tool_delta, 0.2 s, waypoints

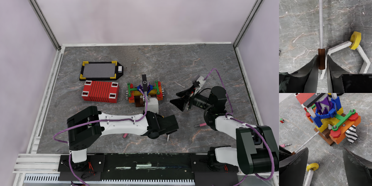R 148 815 450, -84 12 53, 54 34 77, 59. L 25 893 353, -5 73 68, 100 0 8, 12. Camera 956, -3 86 50, 100 3 0

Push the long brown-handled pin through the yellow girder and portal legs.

R500500500500500500501 L506499504501502499488
